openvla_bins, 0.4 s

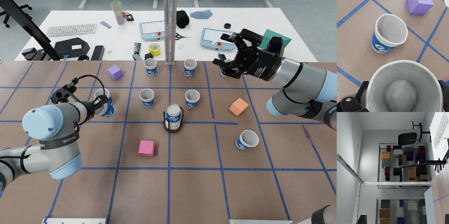R 154 -199 467, -87 -43 25, 0 50 87, 87. L -305 -26 649, -2 -18 98, 79 -61 -9, 80. Camera 734, 0 -49 -87

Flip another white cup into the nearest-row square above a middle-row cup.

128 128 128 128 128 128 254 104 175 126 98 104 148 232
